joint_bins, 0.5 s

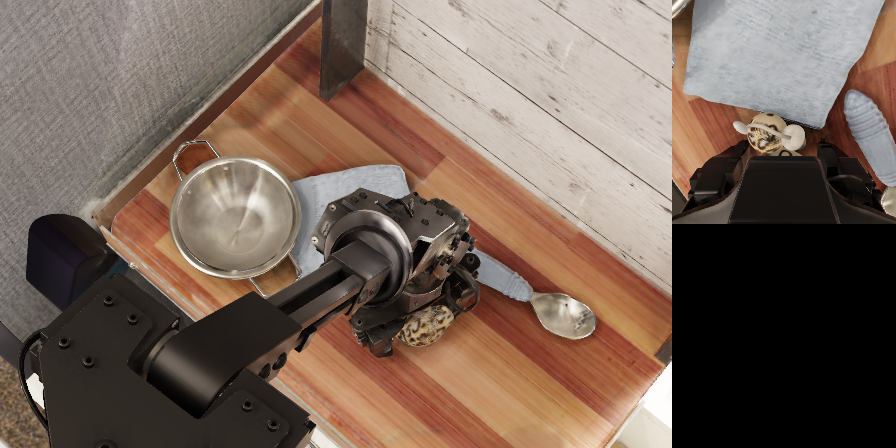R joints 4 16 31 1 43 -67, 293 5 18, -1 -4 -100, 94 -33 0, 49. Camera 83 -104 766, 28 25 -93, 66 -75 0

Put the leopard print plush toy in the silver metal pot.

128 128 128 128 128 128 94
